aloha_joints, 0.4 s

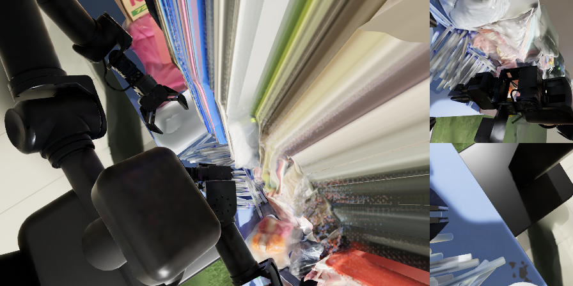R joints -20 -20 83 -108 55 26 83, 158 52 38, -17 11 -98, 57 82 0, 8. L joints 48 105 -25 -117 33 -40 -7, 185 219 191, 19 -86 -47, -98 -21 0, 96. Camera 160 -32 1087, 10 15 -98, 84 -54 0
[0.844, 1.831, -0.444, -2.035, 0.573, -0.702, -0.114, 0.90, -0.353, -0.352, 1.451, -1.878, 0.960, 0.457, 1.447, 0.07]

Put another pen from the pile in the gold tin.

[0.844, 1.831, -0.444, -2.035, 0.573, -0.702, -0.114, 0.90, -0.358, -0.358, 1.447, -1.903, 0.965, 0.466, 1.463, 0.00]
